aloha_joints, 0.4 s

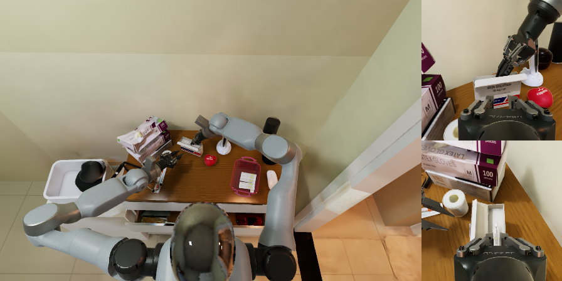R joints -138 -82 78 66 101 -28 -27, 626 88 92, 20 49 -85, 92 -39 0, 12. L joints 172 14 -109 -116 -79 5 -8, 547 143 111, 73 -55 -40, -60 -80 0, 26. Camera -94 -10 1179, 56 -1 -83, 1 -100 1
[2.993, 0.248, -1.901, -2.031, -1.378, 0.084, -0.141, 0.26, -2.401, -1.436, 1.364, 1.158, 1.755, -0.497, -0.469, 0.12]

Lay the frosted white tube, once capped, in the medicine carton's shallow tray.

[2.993, 0.248, -1.901, -2.031, -1.378, 0.084, -0.141, 0.26, -2.409, -1.437, 1.361, 1.160, 1.751, -0.489, -0.463, 0.00]
